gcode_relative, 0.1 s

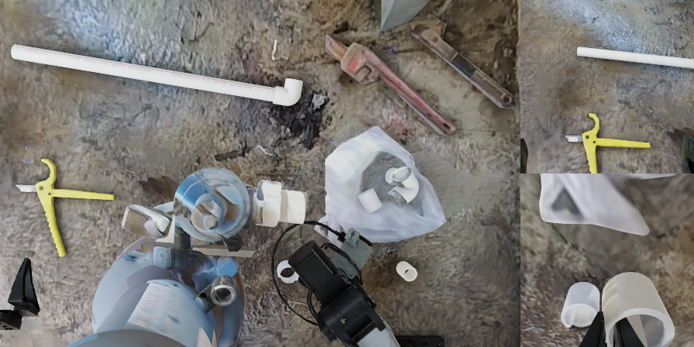R 218 -35 118, -2 0 -100, -54 -84 1, 8. L 273 511 306, 84 0 -55, 1 -100 2, 98. Camera 497 129 1060, -10 -4 -99, 2 -100 4

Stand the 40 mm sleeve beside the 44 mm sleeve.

T1 G91 G1 X-3.9 Y1.0 Z-8.6 A0.0 B0.2 C-0.1 S3.5
